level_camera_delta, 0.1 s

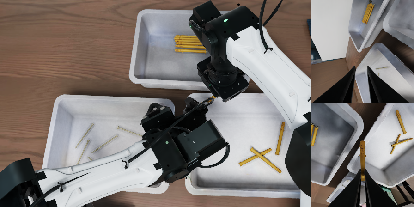R 80 720 319, -2 100 -3, 52 -2 -85, 7. L -65 707 273, -26 54 80, 33 83 -45, 25. Camera 873, -9 92 38, 100 10 0

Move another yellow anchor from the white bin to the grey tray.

R501501500502444498495 L477517489474501489500
